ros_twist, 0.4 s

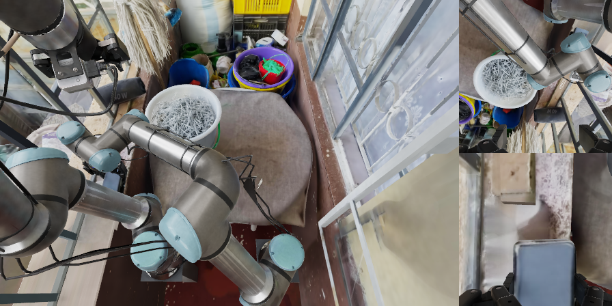R 292 439 175, 0 0 -100, 3 -100 0, 71. L 275 237 718, 47 16 -87, -34 94 0, 87. Camera -135 -47 1064, 52 1 -86, 1 -100 -1

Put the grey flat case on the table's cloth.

right_twist: {linear: {x: 0.000, y: 0.000, z: 0.055}, angular: {x: 0.00, y: 0.00, z: 0.00}}
right_gripper: {position: 0.031}
left_twist: {linear: {x: 0.000, y: 0.000, z: 0.000}, angular: {x: 0.00, y: 0.00, z: 0.00}}
left_gripper: {position: 0.087}
